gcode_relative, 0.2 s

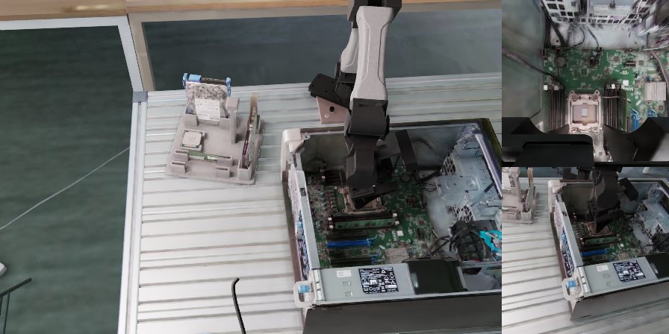R 301 154 56, -15 28 -95, 82 57 4, 68. Camera 1035 308 1119, -51 -30 -80, -50 86 0

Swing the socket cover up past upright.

G91 G1 X-0.2 Y-0.3 Z-2.0 A-0.1 B0.2 C0.0 S66.8
